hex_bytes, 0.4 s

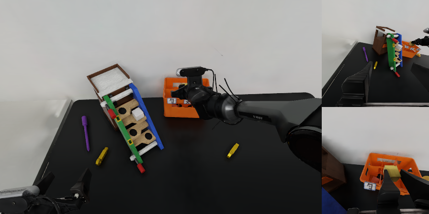R 80 455 492, -12 50 86, 99 2 13, 31. L -253 427 147, 5 33 94, 99 -17 1, 100. Camera 628, -3 76 65, 100 4 0

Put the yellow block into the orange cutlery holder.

7A2806839800800800BF6800800800800800800000
